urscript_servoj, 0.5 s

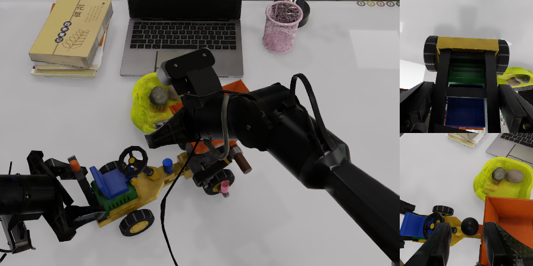R joints 32 96 -83 14 34 -3, 377 -6 214, 48 50 -72, 57 -80 -18, 34. L joints -3 92 -46 -63 47 -78, 307 147 109, 36 -63 -69, 87 49 0, 66. Camera 6 -37 726, 56 -1 -83, -1 -100 0
servoj([0.5551, 1.6713, -1.4562, 0.2477, 0.6005, -0.0452]) # right
rq_move(159) # right
servoj([-0.0448, 1.5998, -0.8073, -1.1060, 0.8246, -1.3617]) # left
rq_move(68) # left

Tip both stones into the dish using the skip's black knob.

servoj([0.5378, 1.6021, -1.4425, 0.2395, 0.6673, -0.0366]) # right
rq_move(161) # right
servoj([-0.0448, 1.5998, -0.8073, -1.1060, 0.8237, -1.3617]) # left
rq_move(29) # left
